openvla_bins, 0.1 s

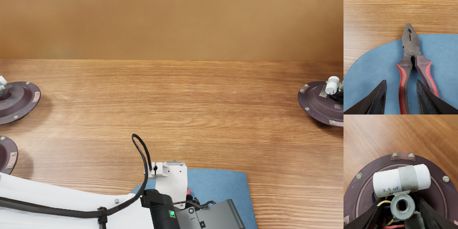R 462 -59 642, -50 12 86, 67 -58 47, 39. L -5 179 480, -1 1 100, 100 0 1, 37. Camera 531, -1 -67 -74

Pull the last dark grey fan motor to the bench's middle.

113 124 125 131 126 127 0 127 129 128 128 128 129 100
